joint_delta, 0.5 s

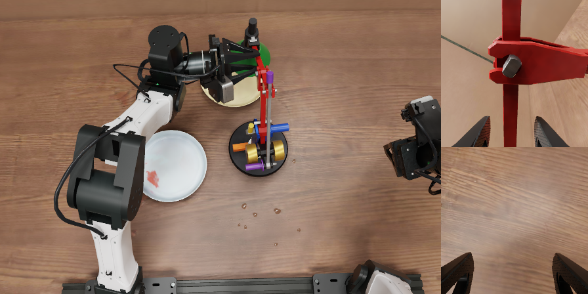R joints -23 68 62 -59 -16 -35, 270 -314 210, 48 10 -87, 27 -96 4, 59. L joints -15 121 78 42 72 63, 449 -28 244, 6 -100 0, -47 -3 -88, 33. Camera 36 40 917, 32 1 -95, -2 -100 -1

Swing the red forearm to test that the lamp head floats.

R500500500500500500501 L492504511481471509500
